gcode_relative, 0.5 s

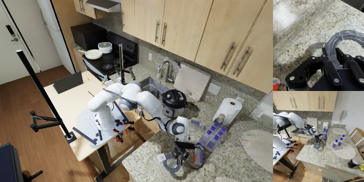R 196 -684 265, -51 -47 -72, -65 76 -3, 26. Camera -324 -783 1353, 50 56 -66, 74 -67 0

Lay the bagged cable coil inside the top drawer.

G91 G1 X-0.4 Y-0.1 Z0.9 A-0.2 B-0.4 C0.3 S0.0
